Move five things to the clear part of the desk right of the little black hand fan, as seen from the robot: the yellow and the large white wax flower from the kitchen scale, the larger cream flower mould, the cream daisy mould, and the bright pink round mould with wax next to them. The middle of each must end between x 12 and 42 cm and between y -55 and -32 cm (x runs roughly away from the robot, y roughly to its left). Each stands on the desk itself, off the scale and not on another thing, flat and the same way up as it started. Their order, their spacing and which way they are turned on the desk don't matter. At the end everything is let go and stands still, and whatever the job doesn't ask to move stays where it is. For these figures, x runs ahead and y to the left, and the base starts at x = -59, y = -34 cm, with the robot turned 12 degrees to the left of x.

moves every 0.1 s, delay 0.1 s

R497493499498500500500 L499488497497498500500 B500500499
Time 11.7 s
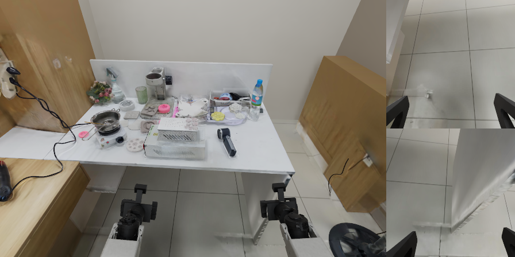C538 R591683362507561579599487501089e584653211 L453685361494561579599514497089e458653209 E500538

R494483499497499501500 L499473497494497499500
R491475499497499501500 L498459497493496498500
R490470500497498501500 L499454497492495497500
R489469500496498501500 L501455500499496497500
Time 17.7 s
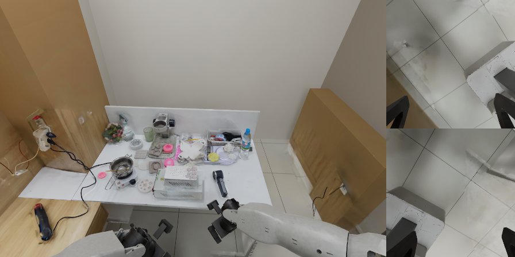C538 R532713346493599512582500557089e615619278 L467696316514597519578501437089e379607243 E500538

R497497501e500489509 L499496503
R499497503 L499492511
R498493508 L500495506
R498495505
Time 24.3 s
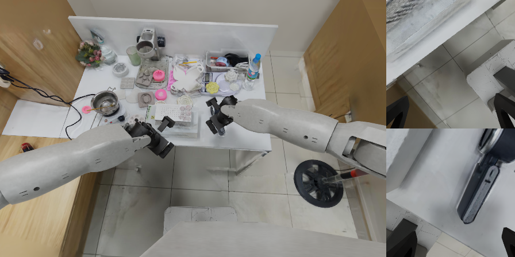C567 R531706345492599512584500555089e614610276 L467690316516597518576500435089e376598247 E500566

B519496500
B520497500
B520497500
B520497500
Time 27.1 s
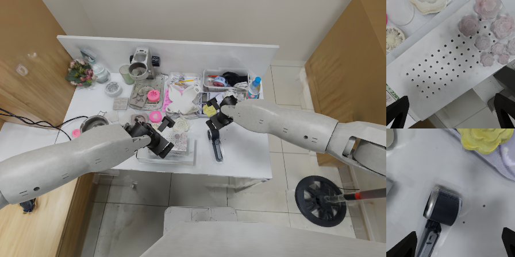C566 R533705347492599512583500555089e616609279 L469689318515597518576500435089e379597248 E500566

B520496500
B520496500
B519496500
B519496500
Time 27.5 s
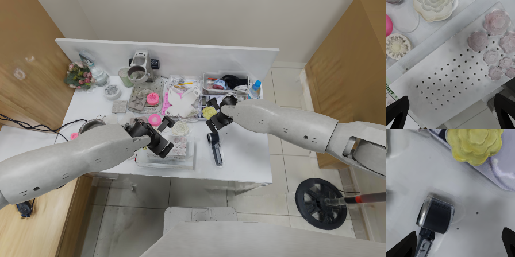C567 R533709346492599512583500556089e616613278 L469692316515597518576500436089e379601246 E500566

B519496500
B520496500
B520496500
B520496500
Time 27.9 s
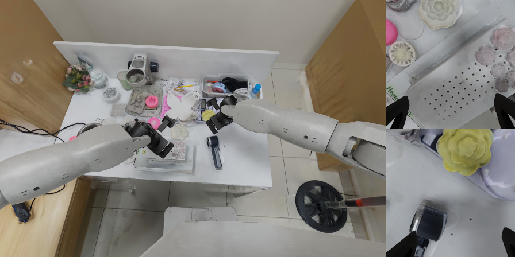C567 R530709343492599512583500556089e613613275 L466692313515597518577500436089e376601243 E500566

B520496500
B520497500
B520497500
B519497500
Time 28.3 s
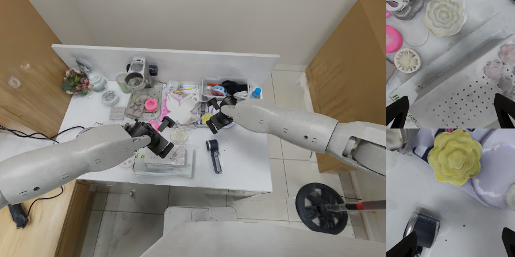C567 R532707343492599512583500556089e615611275 L468690313515597518577500436089e378599243 E500566

B519496500
B519496500
B520496500
B520496500
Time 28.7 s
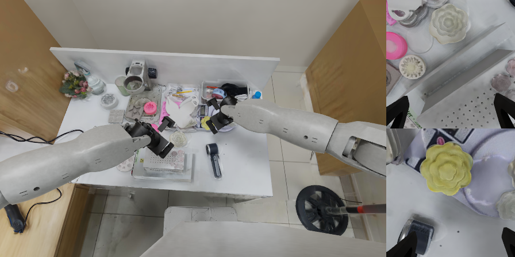C566 R532709344492599512583500556089e615613277 L468692314515597518577500436089e378601243 E500566

B520496500
B520496500
B520496500
B520496500
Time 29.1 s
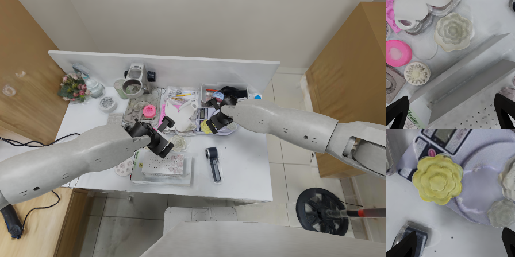C567 R534708344492599512583500556089e617612277 L470691314515597518577500436089e380600244 E500566

B520496500
B519497500
B519497500
B519497500
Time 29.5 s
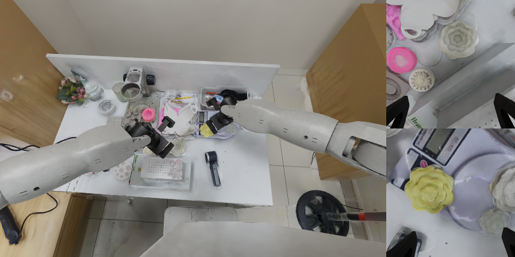C567 R530710344492599512582500558089e615614278 L467694313515597518578500437089e378602240 E500566

B515497500
B510497500
B505498500
hold
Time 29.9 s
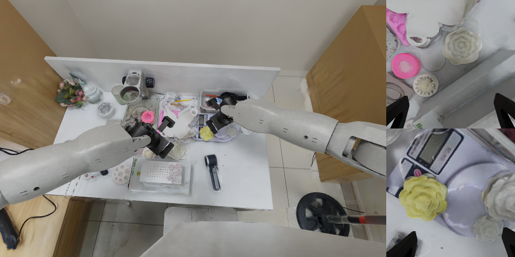C567 R536707349492599512583500556089e619611281 L472690319515597518577500436089e382599248 E500566

hold
hold
R503498502500504500495
R505498504499508500495
R507498507499513500500e500494505
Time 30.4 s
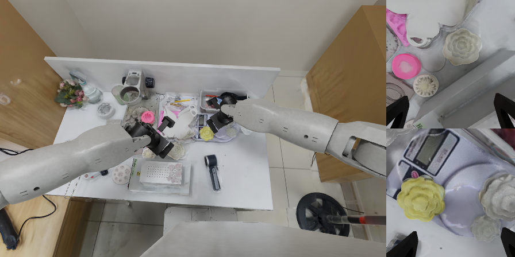C567 R536706350493599512585499553086e619611281 L472690319515597518577500436089e382599248 E500566

R510501506498516499500e500492507
R512498508498517499500
R511493515500518500500
R509495512499518500500
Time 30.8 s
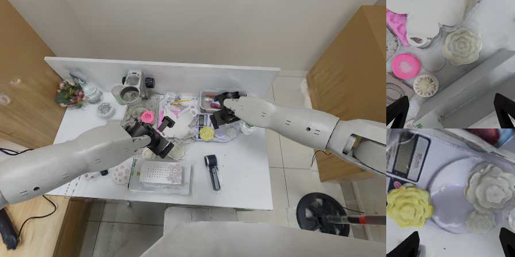C567 R541705353497599512595499532084e619610282 L472690319515597518577500436089e382599248 E500566

R509501505497518500500e499491508
R509504502497518500500e500490509
R511497510499517499500
R511490520501519500500
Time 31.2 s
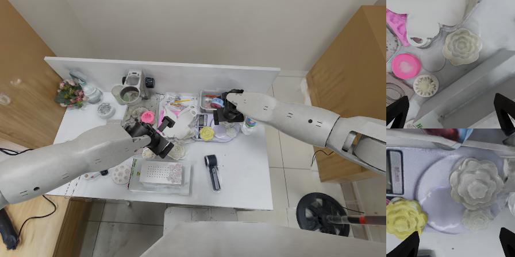C567 R545707354500600508600499507084e619609283 L472690319515597518577500436089e382599248 E500566

R509493514499519501500
R509502508498517501500
R509508505498516500500
R505507500498509500500
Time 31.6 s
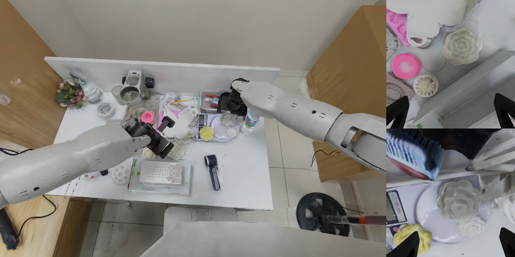C567 R549704362501600508598500480084e618609284 L472690319515597518577500436089e382599248 E500566

R501505501
R498502506
R498505503
R498507499
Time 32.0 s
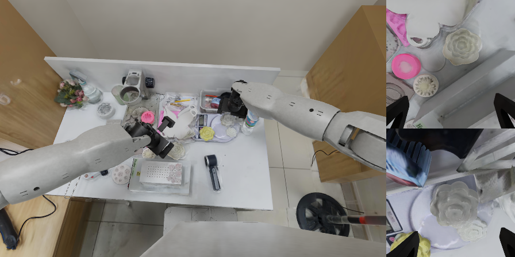C567 R551707362502600507597500474084e616609285 L472690319515597518577500436089e382599248 E500566

R499508499e494509494
R499508499e493510493
R498511495
R499509493
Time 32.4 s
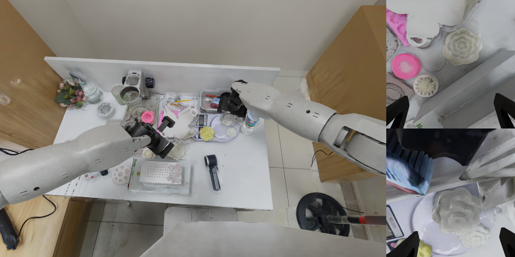C567 R551709364502600508597500474084e614611285 L472690319515597518577500436089e382599248 E500566

R499504496
hold
hold
hold
